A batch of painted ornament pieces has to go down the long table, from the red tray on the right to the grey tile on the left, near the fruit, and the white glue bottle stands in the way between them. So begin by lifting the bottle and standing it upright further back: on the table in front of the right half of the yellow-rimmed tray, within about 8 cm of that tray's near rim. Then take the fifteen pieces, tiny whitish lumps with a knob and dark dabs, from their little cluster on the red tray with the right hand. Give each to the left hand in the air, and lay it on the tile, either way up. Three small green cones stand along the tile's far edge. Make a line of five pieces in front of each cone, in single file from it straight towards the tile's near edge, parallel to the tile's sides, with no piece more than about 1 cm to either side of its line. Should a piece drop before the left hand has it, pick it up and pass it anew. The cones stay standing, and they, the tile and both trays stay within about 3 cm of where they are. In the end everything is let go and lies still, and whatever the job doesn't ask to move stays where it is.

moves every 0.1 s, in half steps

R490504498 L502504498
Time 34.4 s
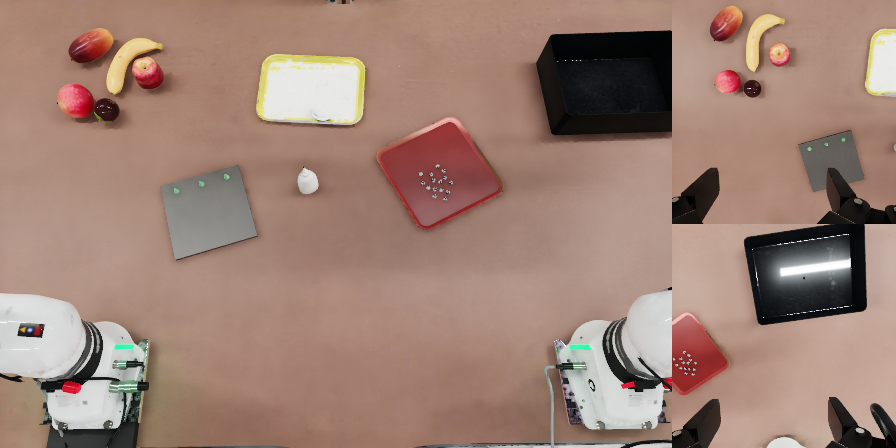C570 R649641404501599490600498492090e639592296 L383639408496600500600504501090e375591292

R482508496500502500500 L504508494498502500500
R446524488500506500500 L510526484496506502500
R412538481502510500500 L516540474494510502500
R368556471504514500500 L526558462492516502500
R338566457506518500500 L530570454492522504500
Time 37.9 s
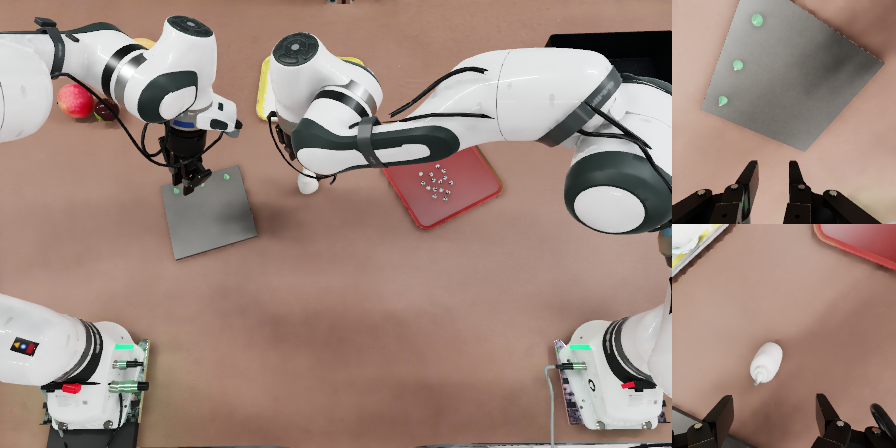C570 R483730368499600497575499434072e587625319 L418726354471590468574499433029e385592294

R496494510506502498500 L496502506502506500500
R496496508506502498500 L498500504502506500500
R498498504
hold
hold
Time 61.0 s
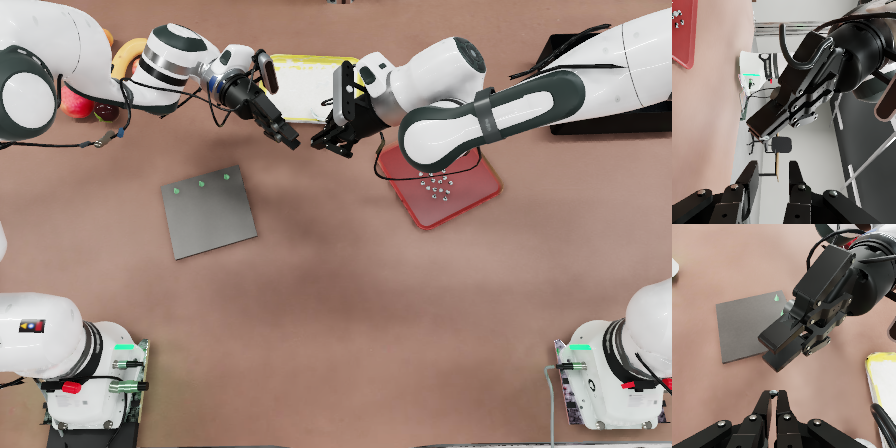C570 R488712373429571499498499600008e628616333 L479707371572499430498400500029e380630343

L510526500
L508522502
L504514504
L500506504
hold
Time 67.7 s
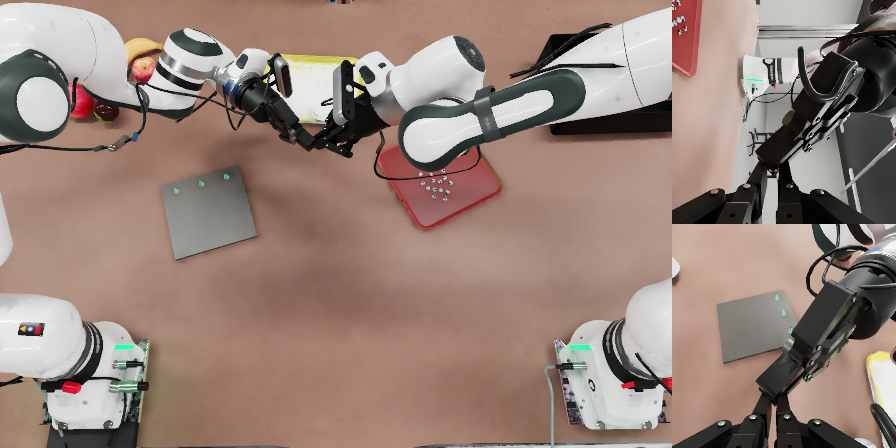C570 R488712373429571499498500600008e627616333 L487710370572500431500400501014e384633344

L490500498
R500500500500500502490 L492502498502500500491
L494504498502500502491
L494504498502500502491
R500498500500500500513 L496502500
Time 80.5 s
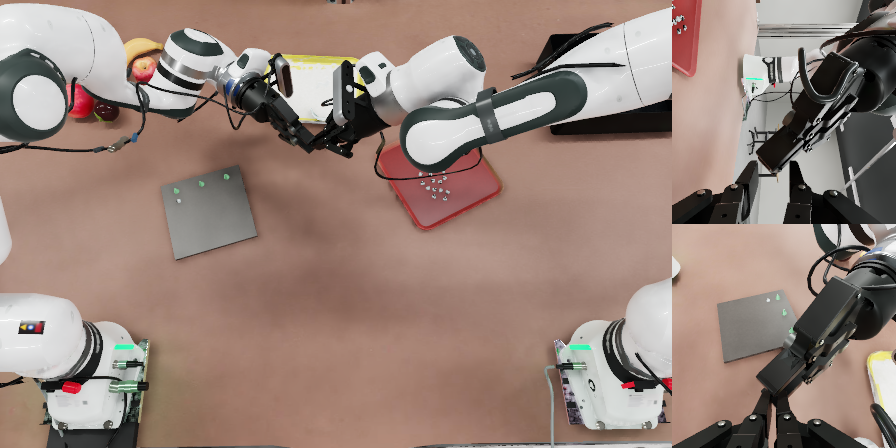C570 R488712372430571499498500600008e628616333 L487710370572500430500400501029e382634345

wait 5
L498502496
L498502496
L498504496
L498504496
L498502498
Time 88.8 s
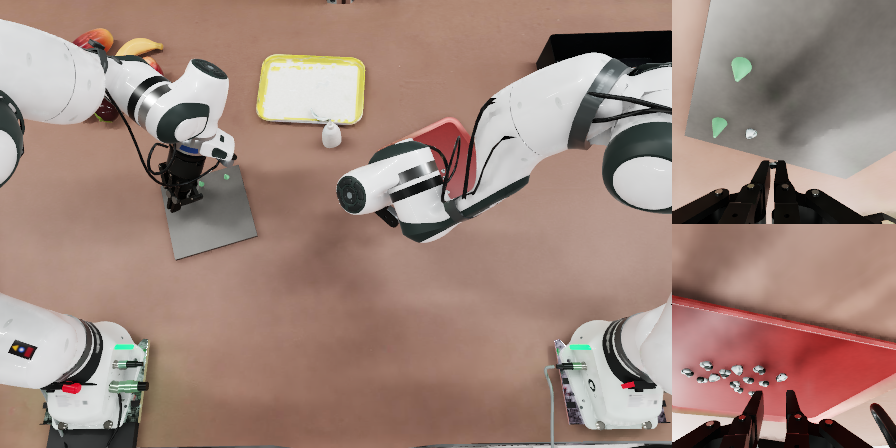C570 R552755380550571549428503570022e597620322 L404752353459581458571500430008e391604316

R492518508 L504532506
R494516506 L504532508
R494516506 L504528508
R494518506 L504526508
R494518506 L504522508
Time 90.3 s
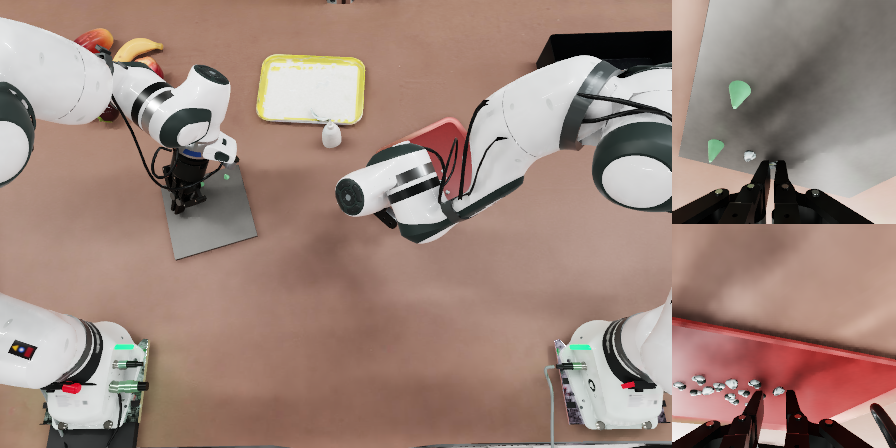C570 R552758380551571550428503570022e595622324 L404757354460582459572500430008e392606319

R494510504
R496506502
hold
hold
hold
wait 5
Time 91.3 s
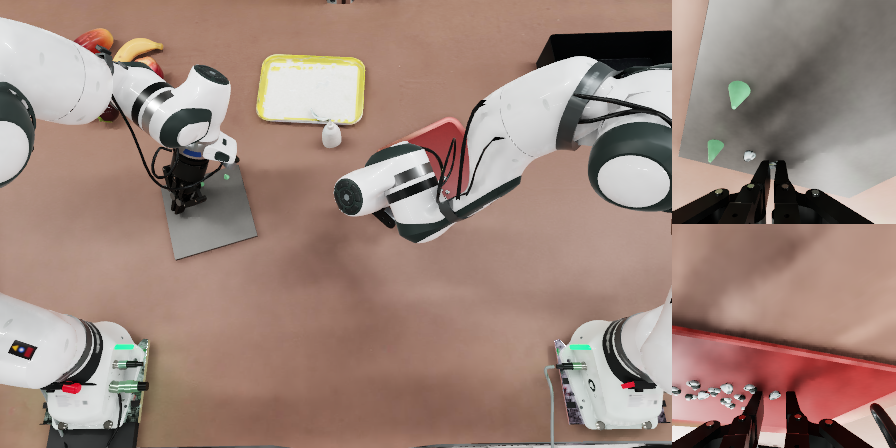C570 R551758381551570550428503570022e595623324 L404757354460582459572500430008e392606319

R500502498498498500478 L498498498500500500514
R500502498498498500478 L498498498500498500509
R500502498498498500479 L498498498500500500509
R504502496498500500493
R504498496498500500493 L498492498
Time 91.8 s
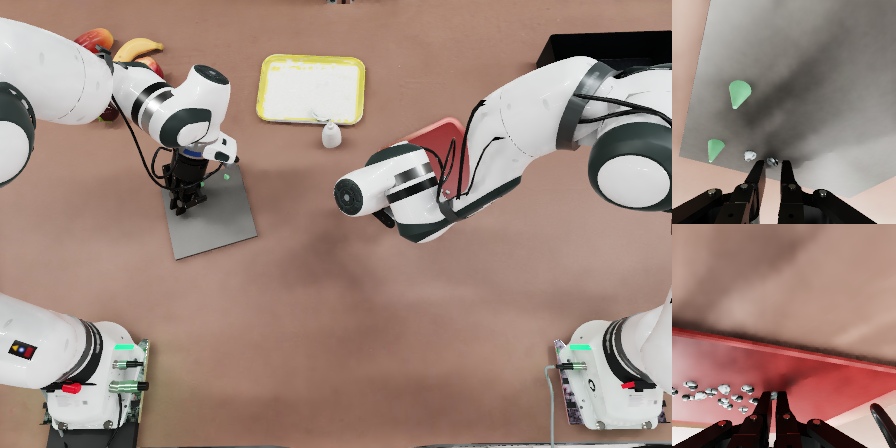C570 R551758381550571550428502569007e595623324 L404757354460582459572500431017e392606319

R504494496498500498493 L498484498
R500470496 L506462500498500498500
R498446496498500500493 L514438502498498496500
R480414494494506512493 L542416506490494482500
R462382492488510522493 L574400510484490468500
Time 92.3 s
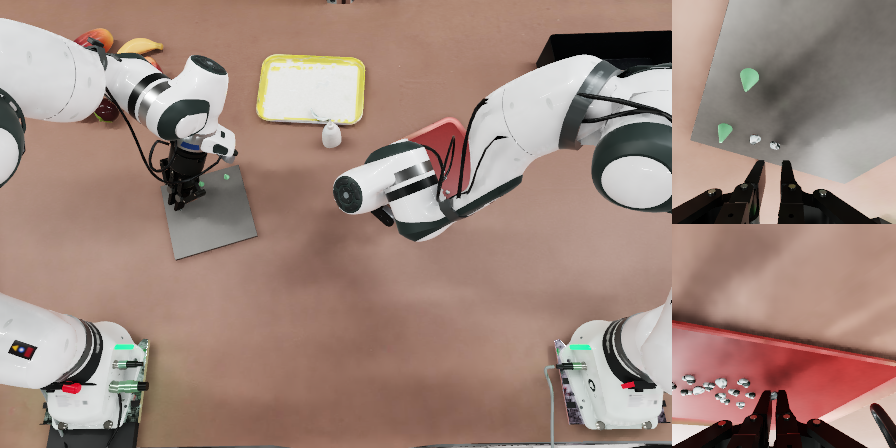C570 R549755381548572549428500570007e596621323 L406750355462582458573498432017e391604316

R438370486480520542493 L608400517472484448500
R422370484472526556493 L628408523466480434500
R410382483468532570493 L640420529460478422500
R404396481464534578493 L648428535459476416500
R402406479462536582493 L654434537457474412512
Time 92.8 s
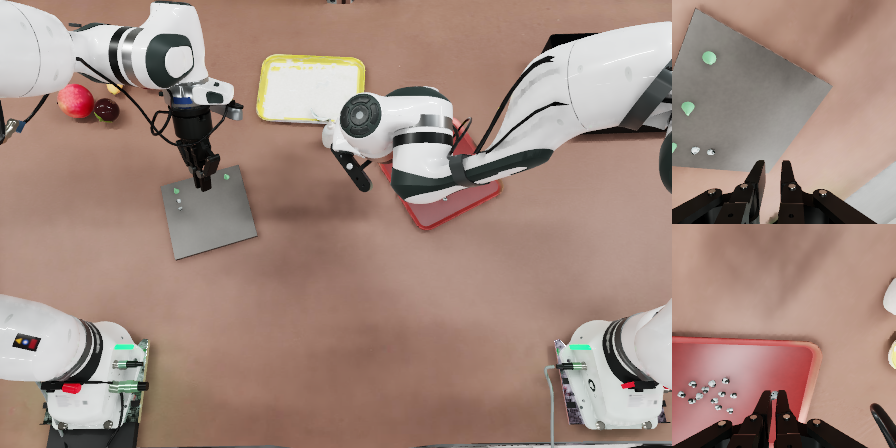C570 R530737380519594528445487582007e608610319 L429732358503580440573457447017e386602315

R402414475461536584493 L660442541455474410512
R402418471461538584493 L664446543455474410512
R400420467461538584493 L666448547455474408500
R398420467464536582493 L666444549455474408500
R396420467464536582493 L664440551455474406500
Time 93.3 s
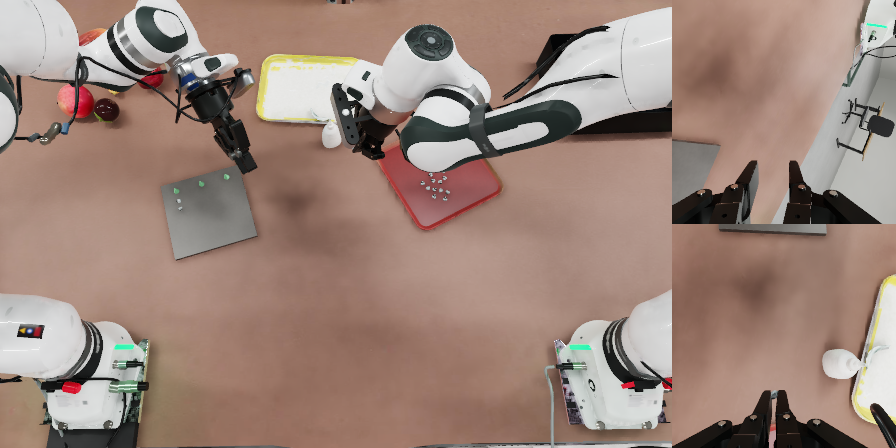C570 R510724377472596507472485595007e618607321 L454721362545552428549418472029e382611327

R396428467464534578493 L654438551459474410500
R396436471464530576493 L644440553463476414500
R412450477470524560493 L616448549470480430500
R426460484476518548493 L592456547478482444500
R450472488484510530493 L566464540486486460500
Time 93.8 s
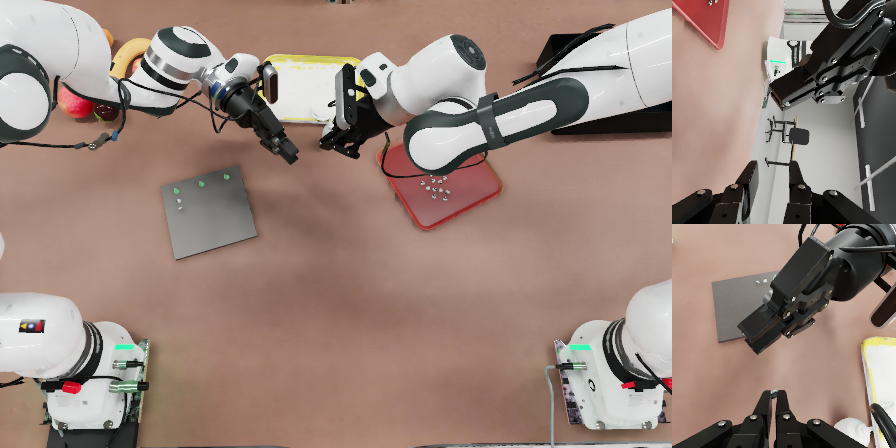C570 R493715374435576501496495600007e627613331 L477714366568511427513401497029e381627341

R466476490490504518493 L548470536492490472500
R480476494494500510493 L538472532496492480500
R486474496496500506493 L534476530498492482500
R490474498496500506493 L532478528498492484500
R492474498 L530484526496492486500
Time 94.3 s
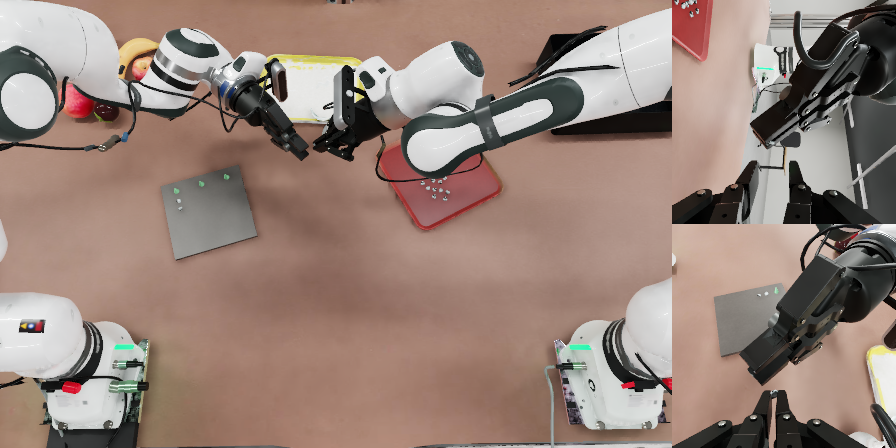C570 R489715373431572500498499600007e628617334 L483711367569505428506400498029e381631343

R492476498 L528488526496492486500
R492476500 L524490526496492488500
R494480500 L522490528496492488500
R498488500 L520490528496492488500
L520490528496492488500
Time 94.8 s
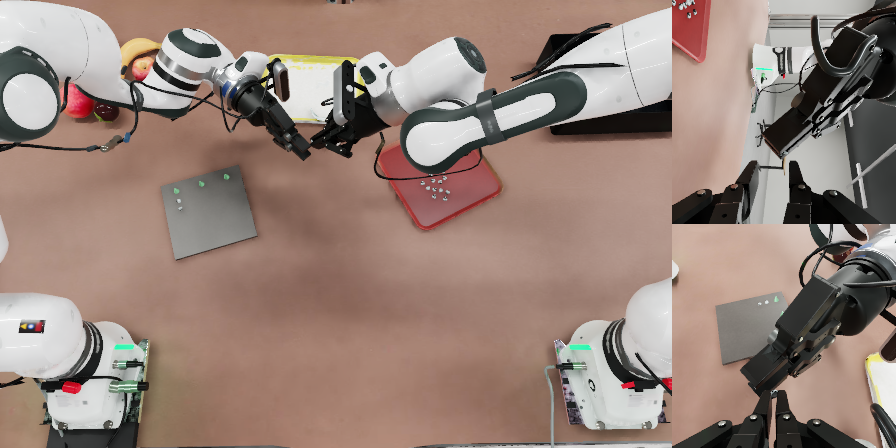C570 R488711373429570499499500600007e628616334 L484711367569505428506400499029e382631343

R502502498 L520490526496492488500
R502504496 L514492522498494490500
R500504498 L508494516498496492500
L502496510500496494500
L498496504
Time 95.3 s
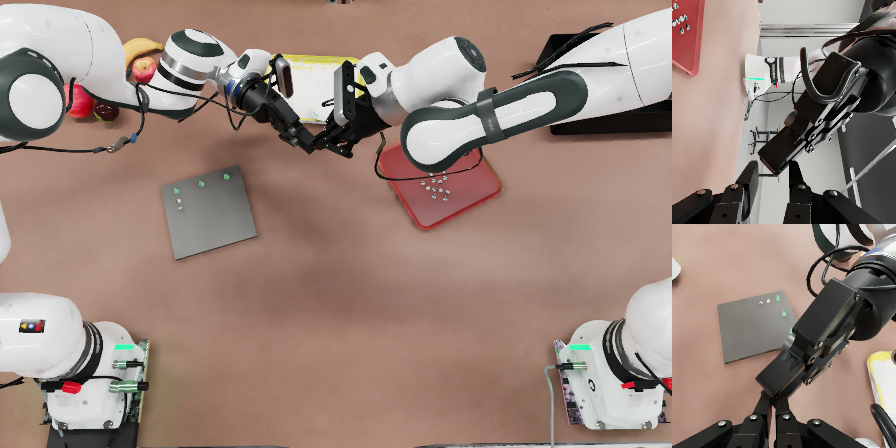C570 R488712372429570498498500600007e629617334 L487710370572501430501400500029e382634345

L496496500
L496496496
L498498494
L498498494
L498500494
L498500494
L498500494
L498500494
L498500494
L498500494
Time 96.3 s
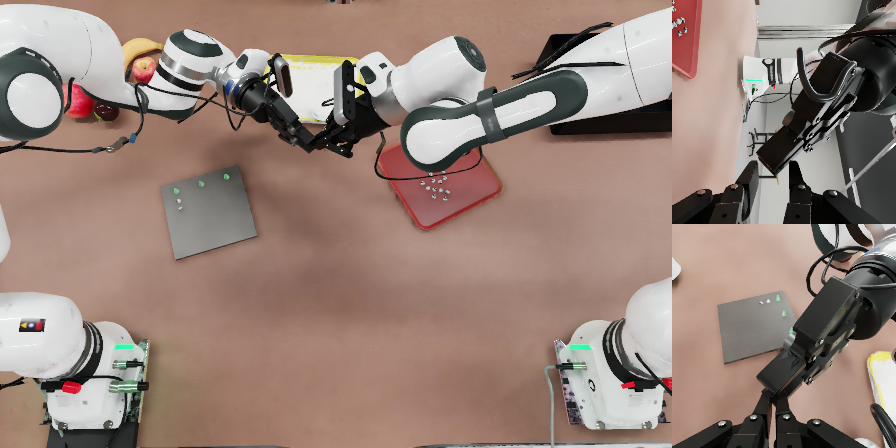C570 R488712373429570498498500600007e629617334 L487710371572499431500400500029e381634345

L498498496
hold
hold
hold
hold
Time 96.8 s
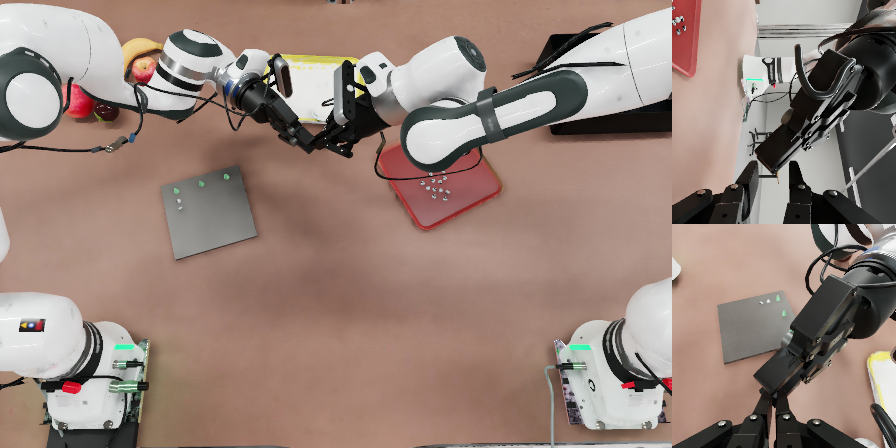C570 R488712373429570498498500600007e629617334 L486710370572500431500400500029e381634345

hold
hold
L500504502
L500504504
L500504504
L500504504
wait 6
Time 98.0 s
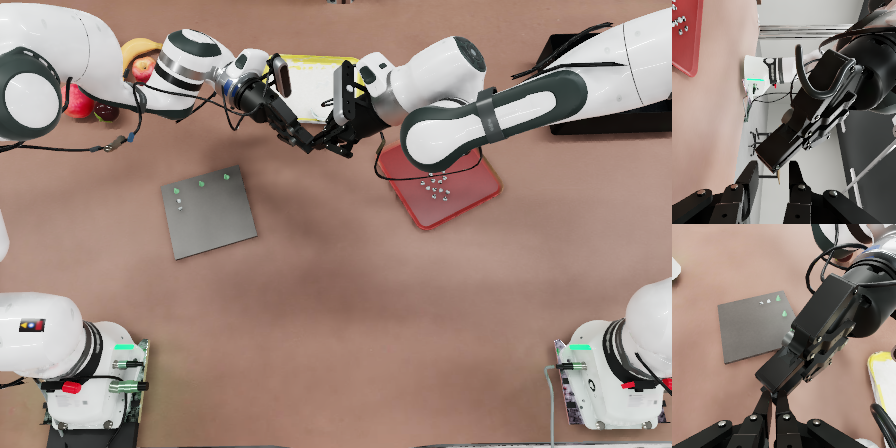C570 R488712372429570498498500600007e628617334 L486710370572500431500400500029e381633345

L502500500500500500471
L504500500500500500471
L504500500500502500471
L502500500500502500486
L502500498500502500489
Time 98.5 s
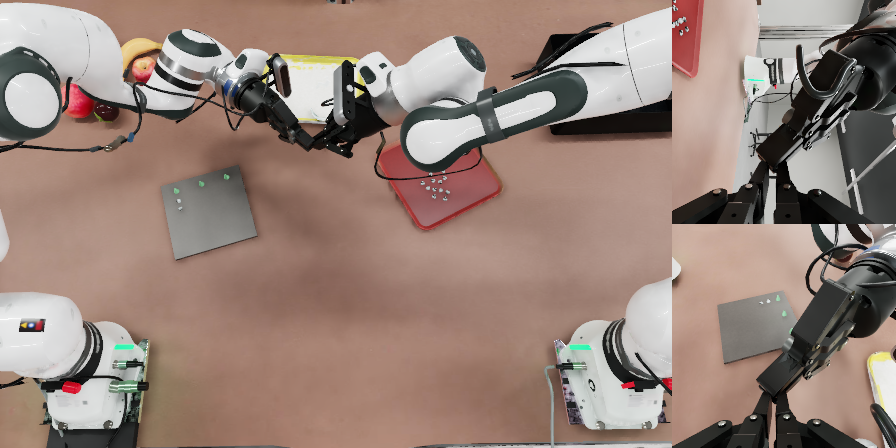C570 R488712373429570498498500600007e628617334 L486710370572500431500400500011e381633345

L502500498500502500489
L500500498500502500489
L496500498
R500500500500500500514 L496500498
L496500498
L496500498
R500500500500500500490 L496500500500502500492
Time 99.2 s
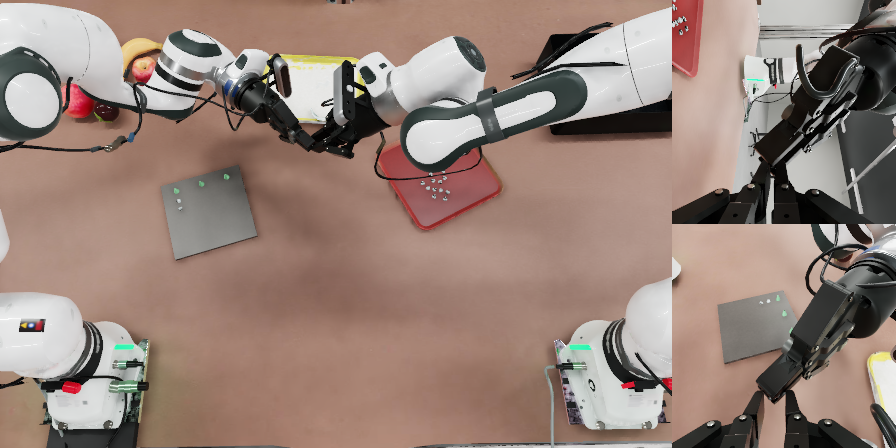C570 R488712372429570498498500600021e628617334 L486710370572500431500400500008e381633345

L494500500500502500492
L494500500500500500492
R500500500500500500508 L494500500
R502500500500500500508 L494500500
R516502500500500498508 L478502498
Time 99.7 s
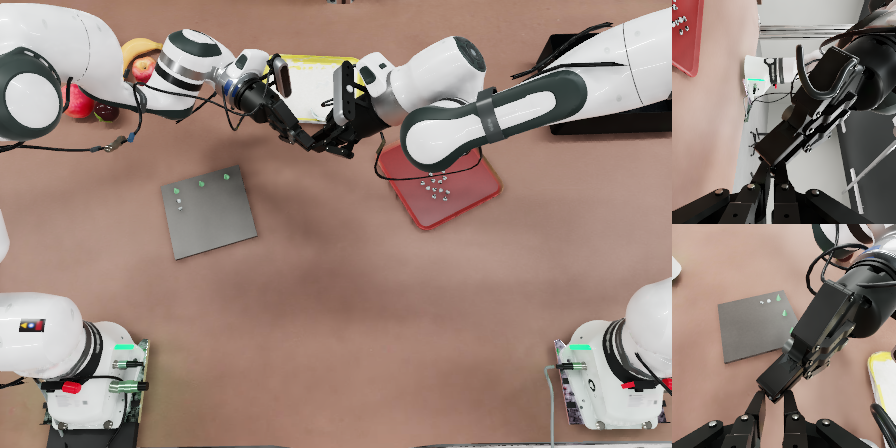C570 R488712372429570498498500600019e629617334 L486710370572500431501400500008e381633345

R530506500 L464506496
R566518498500502486500 L426516486506506512492
R600530495500502474500 L392528473510508522492
R636544489500502450500 L360538461520514542492
R660550485502502428500 L342540449530518556492
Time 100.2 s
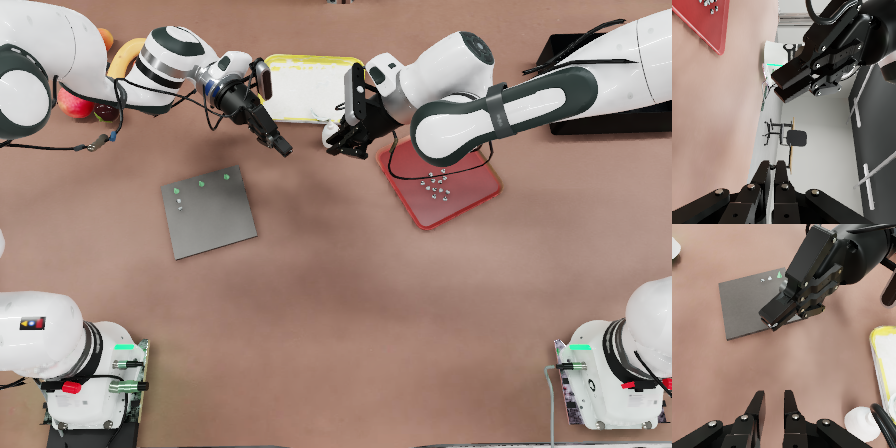C570 R499718373438578495497504600019e630614331 L471716369568512427511401494008e378629342

R674550487505504408500 L332540441538522572492
R678544493511506398500 L334540439541524584492
R672536499513508394500 L338546437545524590492
R664534505513508396500 L342550437547524590492
R658548509511508398500 L342558435547524590492
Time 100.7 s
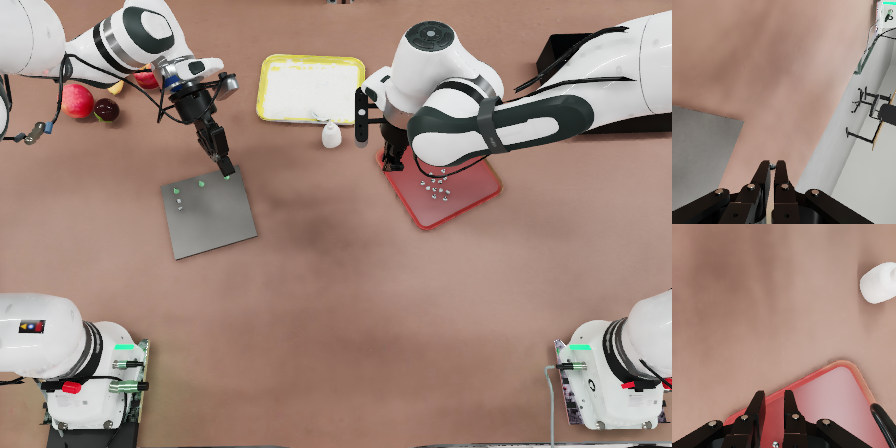C570 R529728368497600495500505600019e619605317 L439725361535558427553423464008e380610326

R652568513507506400500 L340566435547524588492
R634586515505506402500 L344576439547524586492
R614600515503506406500 L350584441547524586492
R578602516503506416500 L378584449544522578492
R550594518502504426500 L406580457542522572492
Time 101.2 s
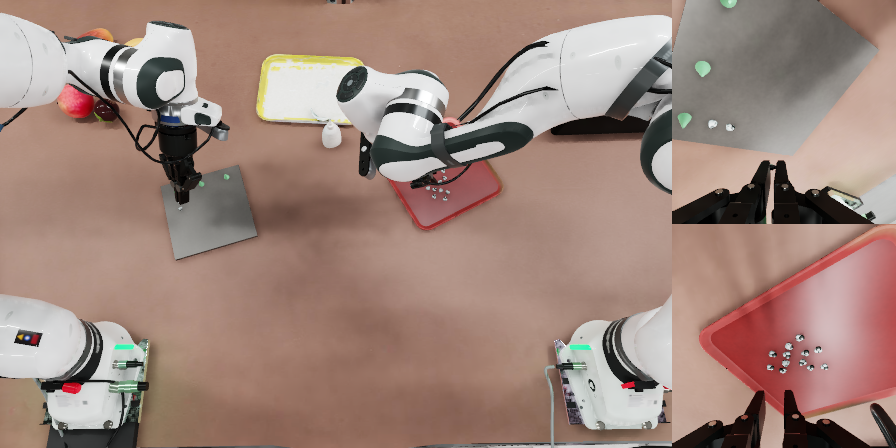C570 R554742367555583495505503600019e604616324 L412740351482582445574474438008e385600312

R524570522502504446500 L442564472534516554492
R510548526504502464500 L468548484526512540492
R504522528506502480500 L484532496518506522492
R506502528508500490500 L490524504512502512492
R508490526508500494500 L492520506508500506492
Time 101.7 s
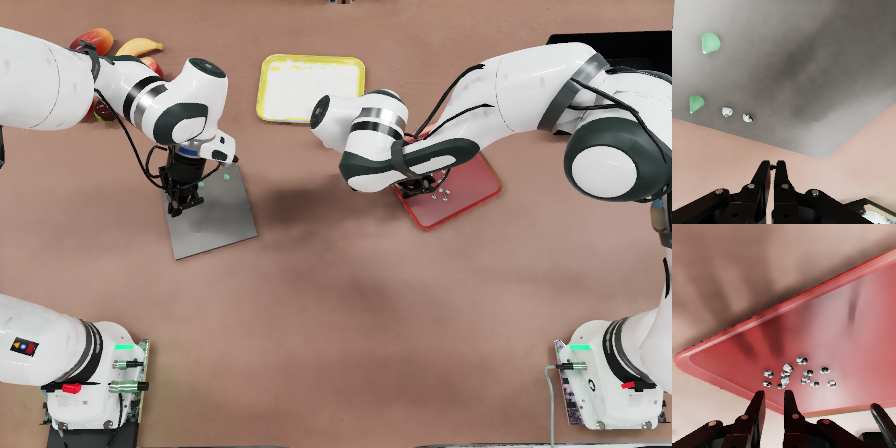C570 R554751367569572492508504600019e593632330 L407746348461582457572498430008e389600310

R510486522508498494500 L492518506504498504492
R512490518508498494500 L496518504
R512492514506496494500 L498518502
R510496510506498496500 L500518502
R508498506 L500516502
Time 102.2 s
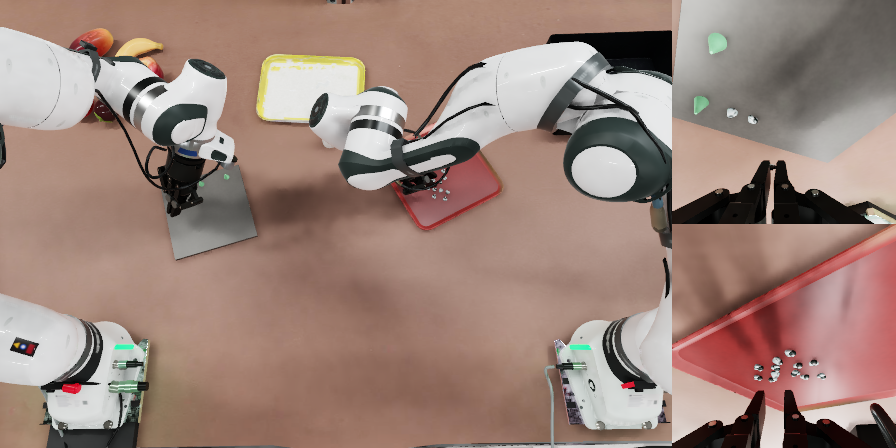C570 R555750370570571494507501600019e593632330 L406747349460582458572499431008e389600311

R504500502 L500510502
L500504500
hold
hold
L500496502
L500496502
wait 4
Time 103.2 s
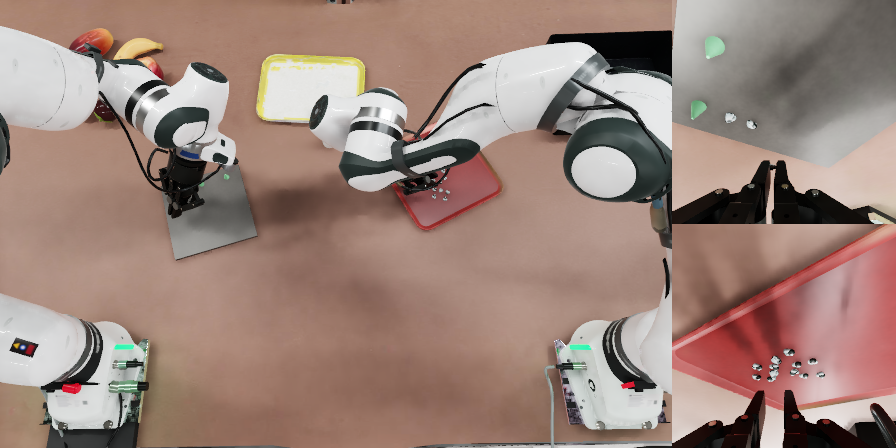C570 R556750370571570495507500600019e593632330 L406749349460582458572500431008e390601312

hold
R500502502 L500500502
R500506502 L500502502
R502516502498500500500 L500512502
R502526500496500500500 L500520500
R500536500 L500528500
R498542502494500502500 L500534496
R494540504 L500536494
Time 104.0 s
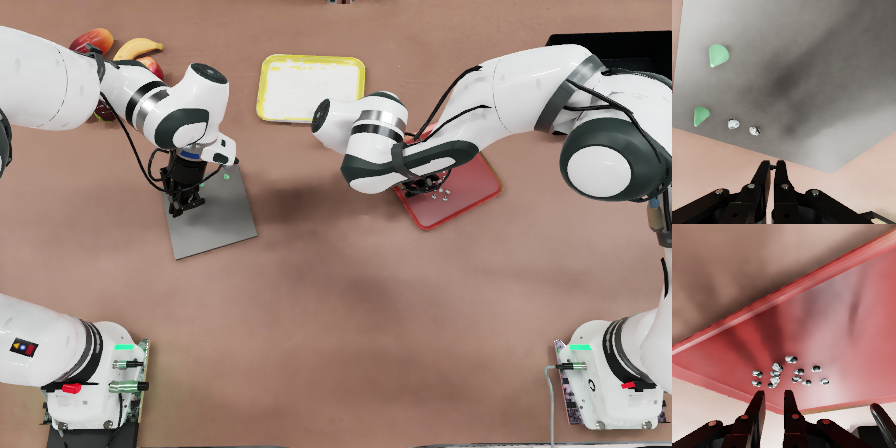C570 R557753369571570494507501600019e592633330 L406751350460582459572500431008e390601313

R492534506 L500534494
R490528506 L500532494
R488524508 L500530496
R488522508 L500526496
R488522508 L502526496
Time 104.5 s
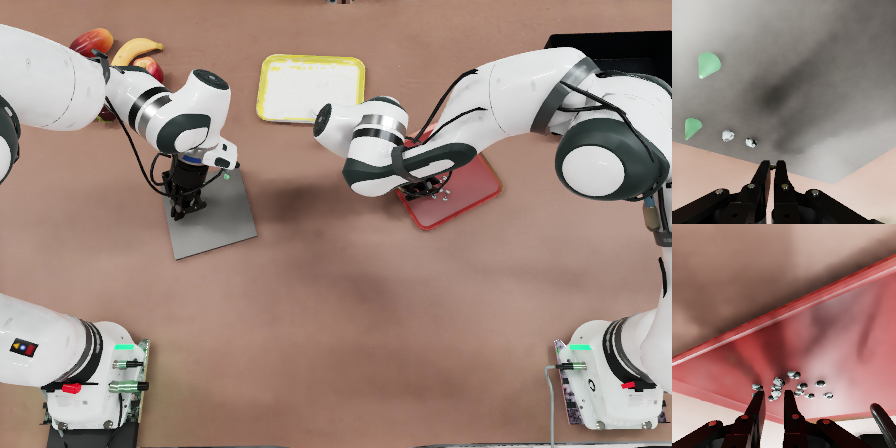C570 R558756369571570494507502600019e592635331 L406754349460582459572500431008e390603315

R486520508 L502522498
R486518508 L502518498
R486516508 L502516498
R486514510 L502514498
R486512510 L502514500
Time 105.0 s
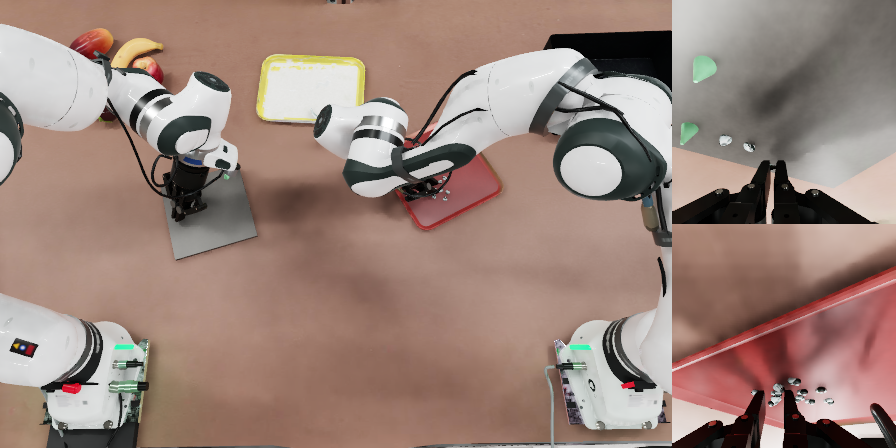C570 R557758369571570493507502600019e592636332 L406755349460582459572500431008e391604316

R488510508 L502512500
R492508506 L502508500
R494504502 L502504502
hold
hold
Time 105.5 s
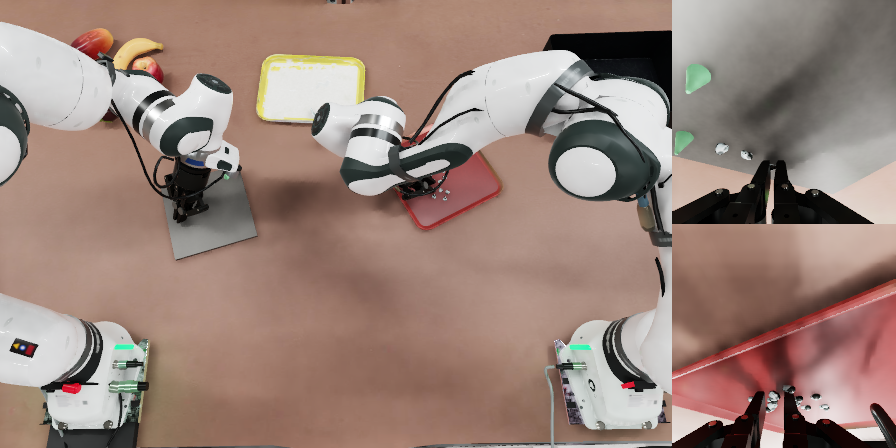C570 R556758370571571493508502600019e591637332 L406757349460582458572500431008e391605318

hold
hold
L498498498
L498498498
L498498498
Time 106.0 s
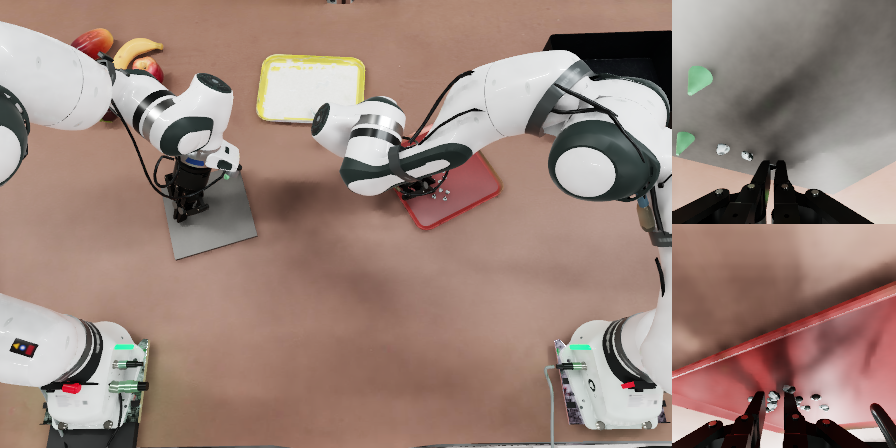C570 R556758370571571493507503600019e591637332 L406757349460582458572500431008e391605318

L498498498
L498498498
R502502498500500500481 L498498498500500500514
R502502498500500500481 L498498498500500500509
R502502498500500500482 L498498498500500500509
R502502498500500500492 L498498498
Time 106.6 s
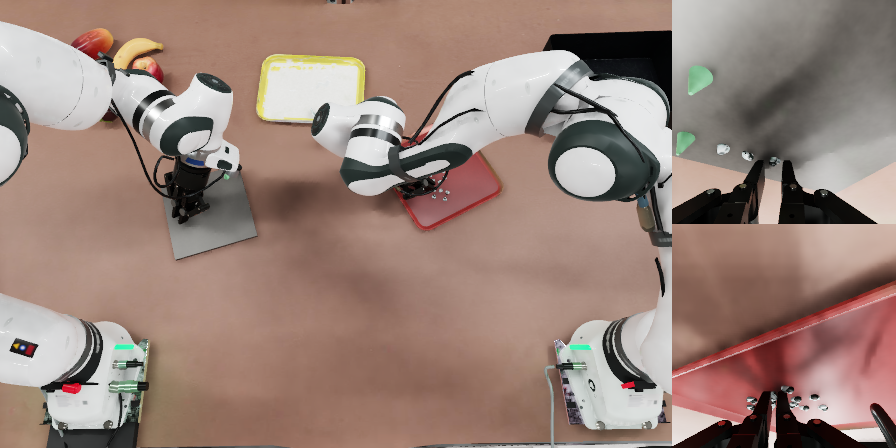C570 R556759370571571493507503600008e591638332 L406757349460582458572500431018e391605318

R502496498500500500492 L498490498
R502492498500500500492 L498484498
R498468498 L506462500500500498500
R494446498500500502492 L514438502498500496500
R472412498500500514492 L544410510492494482500
R452380498502500526492 L576390516484490466500
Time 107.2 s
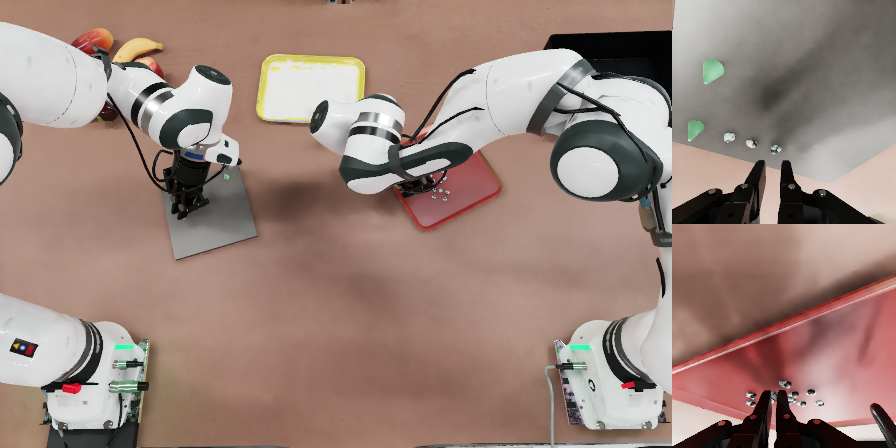C570 R555757371570571494506503600008e591637331 L407753350461582458573500432017e391603316

R422366496502500550492 L612388525472484444500
R404366491500502570492 L632392533466478428500
R400376487499502586492 L646404541461474416500
R404386485501500592492 L652414547457472410500
R408398483501500594492 L660422549455472406513
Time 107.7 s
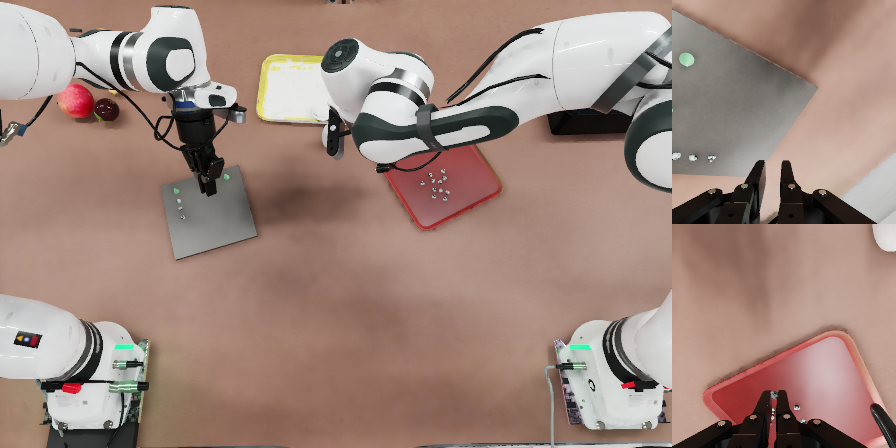C570 R530738374531595496502503600008e603619327 L429733355501580440573458446017e386601314

R408406479503500594492 L668430553453472404513
R406414477503502594492 L674434555451472402512
R402416479503502594492 L676434559453472400500
R402422483503502592492 L672432561455472400500
R402424487501502588492 L668428563457472402500
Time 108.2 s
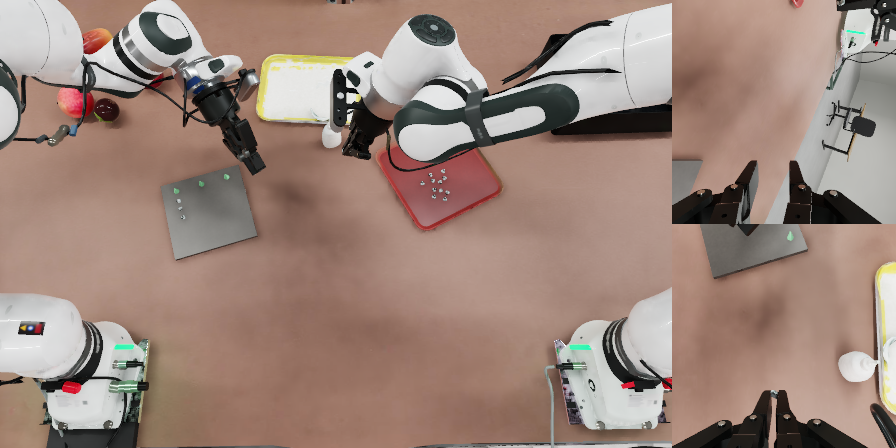C570 R503720374460592499497501600008e620609323 L461720362554540426539410480029e381615332

R412436489502502576492 L646430559463474412500
R416448491498502568492 L626434557466476422500
R434466492494502548492 L592446549478482442500
R452478492492502534492 L568454542486486458500
R472484494492502518492 L548460536494490472500
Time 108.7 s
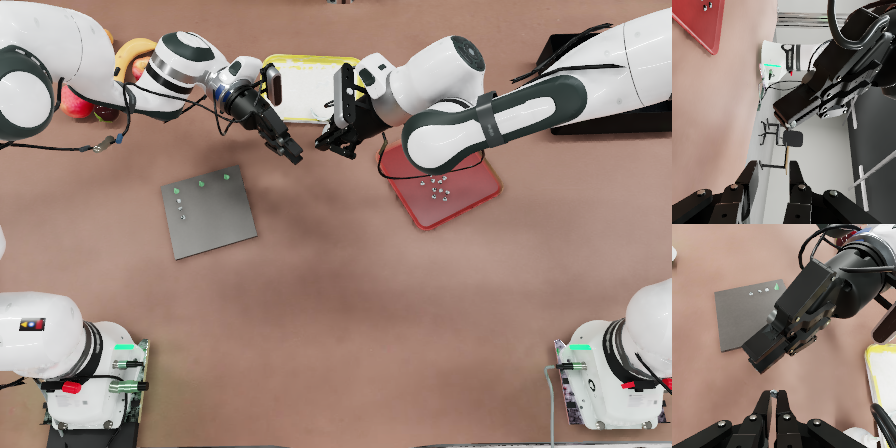C570 R490714373432573499497498600008e627615333 L480714366569506428509400499029e380631343

R482482496494502510492 L538462532498492480500
R492478498496502506492 L534464528500492482500
R496478498 L532468526498492484500
R498482496 L530474524498492486500
R500484496 L526478522498494488500
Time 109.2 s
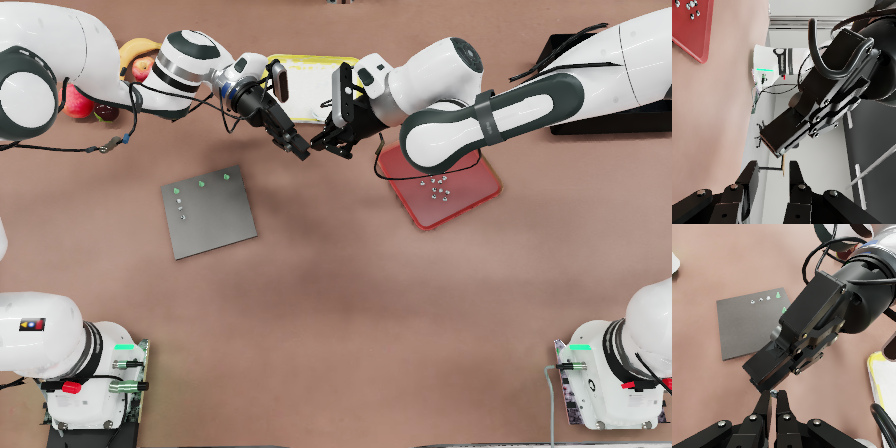C570 R488713373430571498497499600008e628617335 L484712367570505428506400499029e380632344

R502486498 L524480522498494488500
R504492498 L520480524498492488500
R506498498 L518480524498492488500
R506502496 L516480524498492488500
R506504496 L516480524498492488500
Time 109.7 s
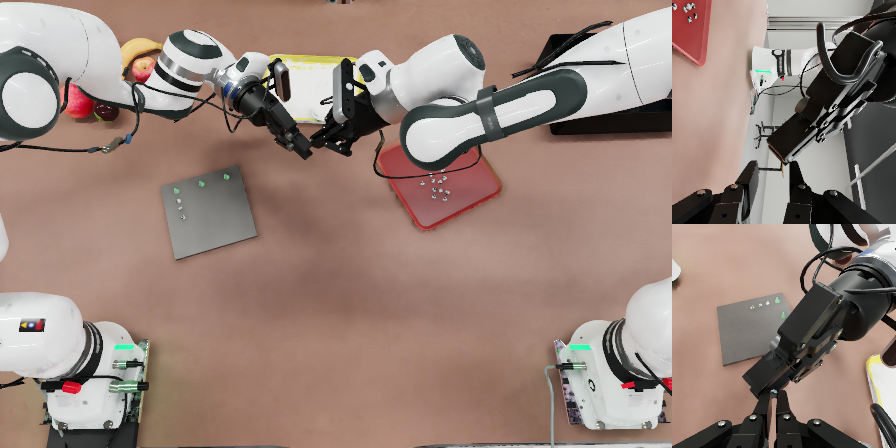C570 R488711373429570498498500600008e629617334 L485712368570504429504400499029e381633345

R504504494 L514484520498494490500
R504502496 L508488514498496492500
R504502496 L502494508500498494500
R502500500 L498496504
L496496500
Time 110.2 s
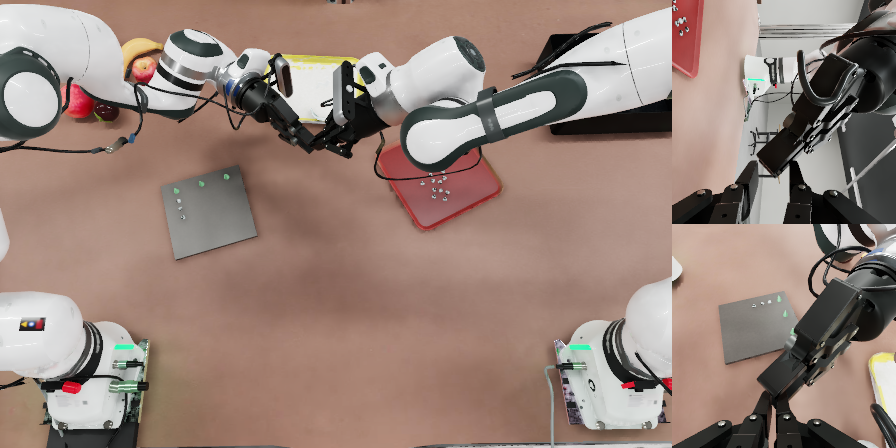C570 R488712372429570498498501600008e629617334 L487710371572500431501400500029e380635345

L498496498
L498498496
L500498496
L500500496
hold
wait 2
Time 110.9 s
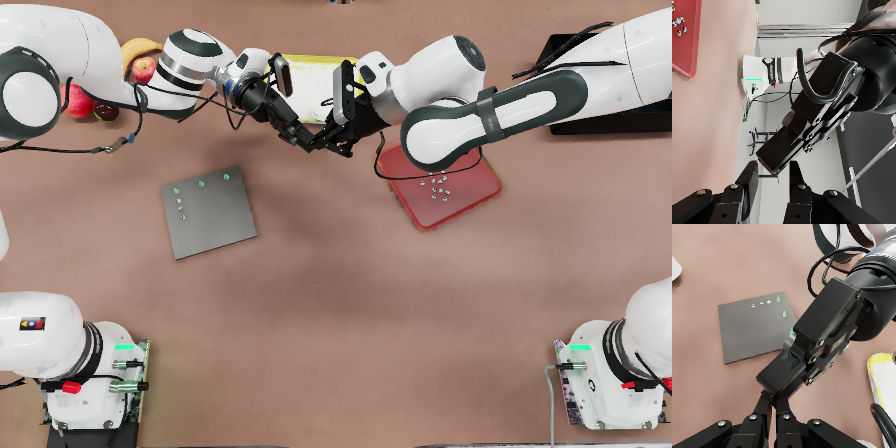C570 R488711373429570498498500600008e629617334 L487710371572500431500400500029e380635346

hold
hold
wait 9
L496500500500500502470
L496500500500500502470
L496500500500500502471
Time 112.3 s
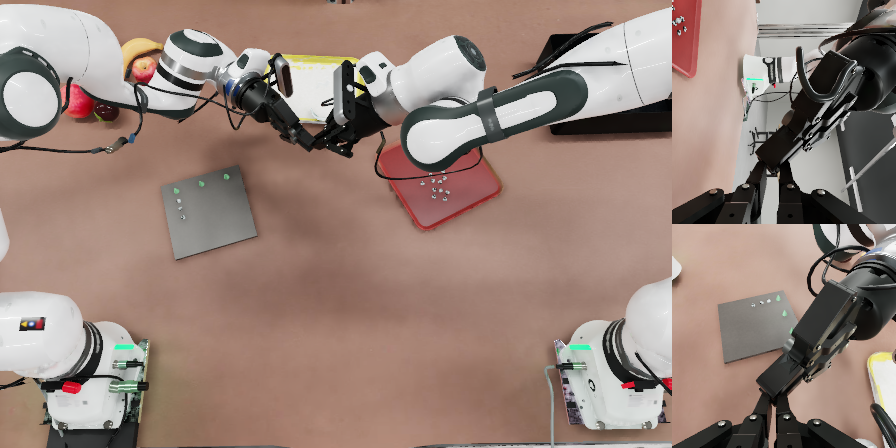C570 R488712373429571498498500600008e629617334 L487710370572500430500400500013e380635346

L498500498500500500485
L498498500500500500489
L498498500500500500489
L494498500500500500489
L492498500
R498498500500500500514 L492498500
L490498500
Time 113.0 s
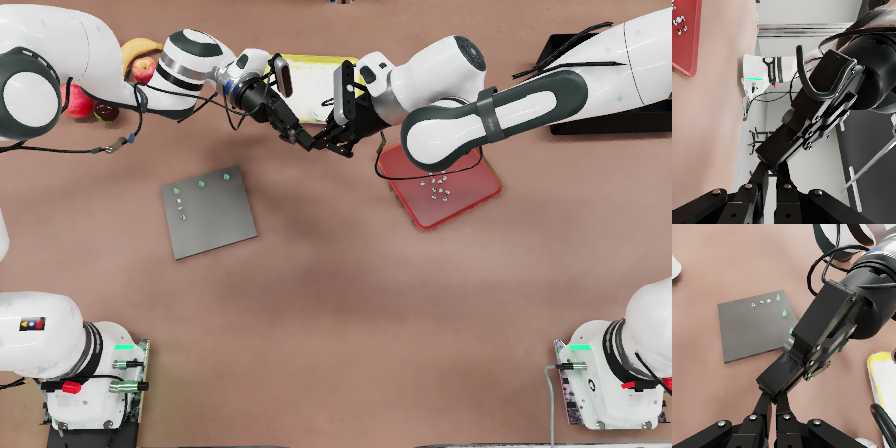C570 R488712373429571498498500600013e629617334 L486710370572500430500400500010e380635346

L490498500
R498498500500500500490 L492498500500500500492
R498500500 L494496498500500500492
L494496498500500500492
R498500498500500500513 L494496500
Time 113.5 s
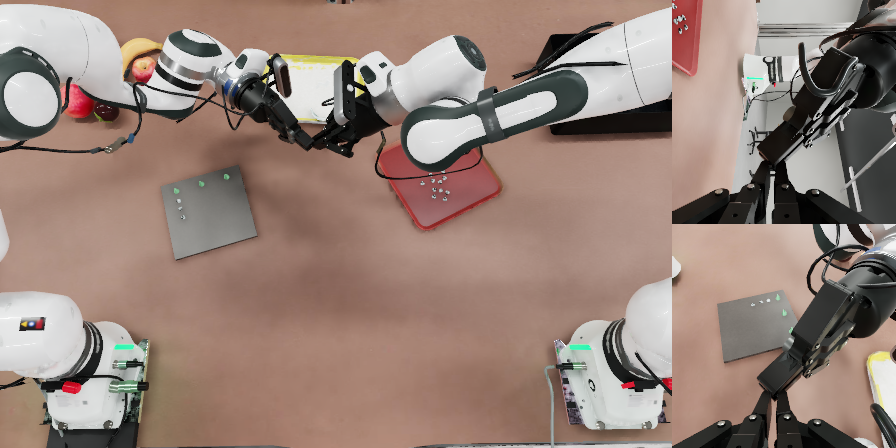C570 R488712373429571498498500600009e629617334 L486710370572500430500400500008e380635345

R500500498500500500514 L494498500
R514504498500500500513 L480500496
R528506500500502498500 L466504492500500502492
R564520500500500486500 L430518478506504512492
R596530501502500474500 L400530467512508522492
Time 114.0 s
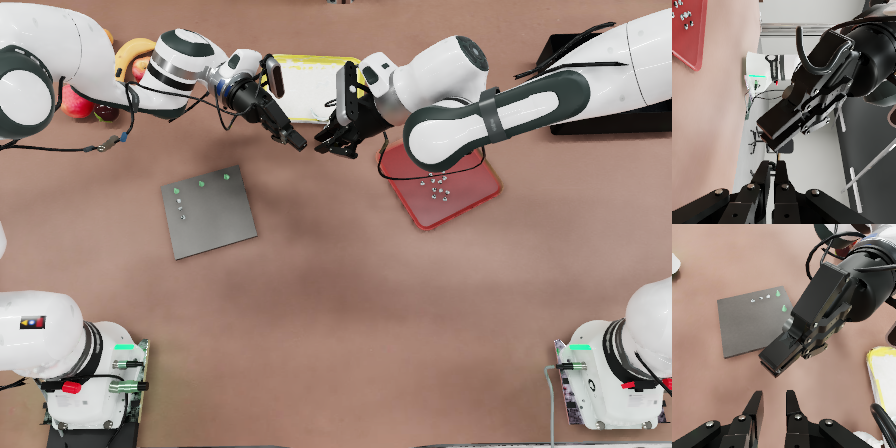C570 R492713373431572498498500600022e629615332 L480711370572502430503400500008e378632344

R628542501504498452500 L370540453522514542492
R646550501506498432500 L352544445530520556492
R656552503511498414500 L346548437538524572492
R656548505515498402500 L346550435544524582492
R650544511517496398500 L350554435547526588492
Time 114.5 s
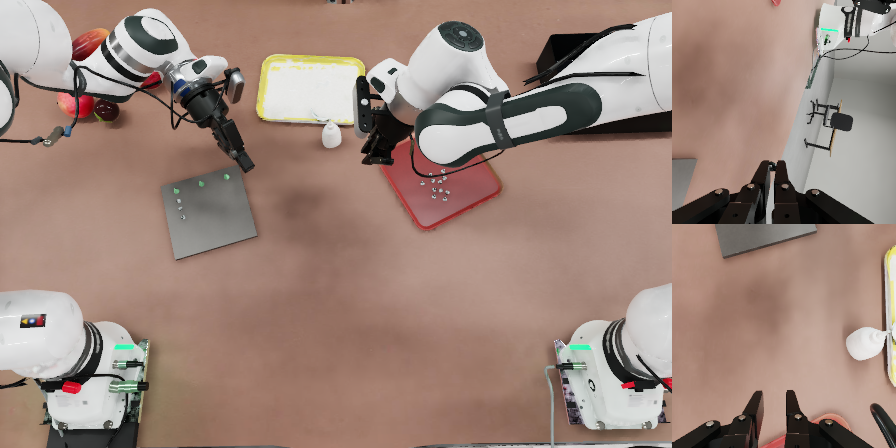C570 R518724371471596497495502600022e624605319 L451721361553539425537409479008e376615332

R642544515517496400500 L354556433547526590492
R636564519513494402500 L354562433547526590492
R634586521509494402500 L354570435547526588492
R620608523507494404500 L360580439547526586492
R602626525505494406500 L366588445547526584492
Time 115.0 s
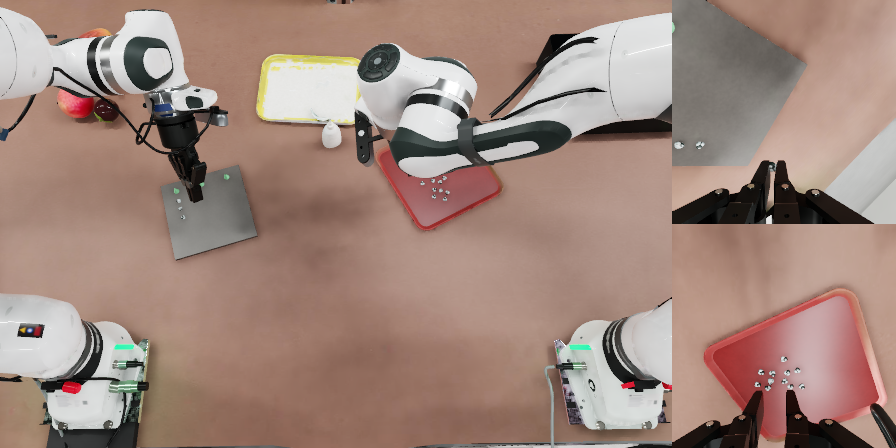C570 R543730370529596504493498600022e613605315 L424731350509574434569447450008e382600313

R568628524503494416500 L394586457546526578492
R544622526502494424500 L418582468544524572492
R520600528502494444500 L456566484534520554492
R506578528502496462500 L484552498528514540492
R502554528502496478500 L502536512518508522492
